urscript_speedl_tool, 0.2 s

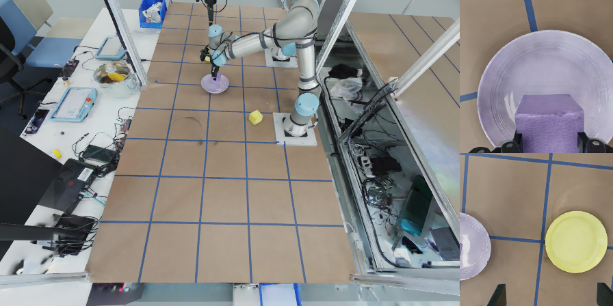R -94 699 1375, -5 100 2, -10 -3 99, 88. L -52 923 1131, 0 100 0, 21 0 98, 49. Camera 1013, 4 87 50, 100 -5 0

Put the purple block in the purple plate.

speedl(in_tool([0.000, 0.000, 0.000, 0.00, 0.00, 0.00]), a=5) # right
rq_move(0) # right
speedl(in_tool([-0.001, 0.000, 0.002, 0.00, 0.00, 0.00]), a=5) # left
rq_move(227) # left
